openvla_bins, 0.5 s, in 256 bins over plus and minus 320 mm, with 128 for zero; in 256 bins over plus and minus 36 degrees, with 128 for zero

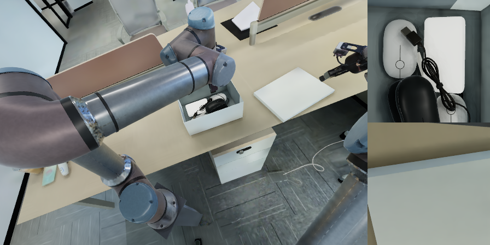R 627 -200 747, -17 18 97, -93 30 -22, 0. L 116 -171 746, 22 42 88, -26 -85 47, 87. Camera 1012, -25 -52 -82

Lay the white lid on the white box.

144 117 126 128 133 118 0 128 128 128 128 128 128 255
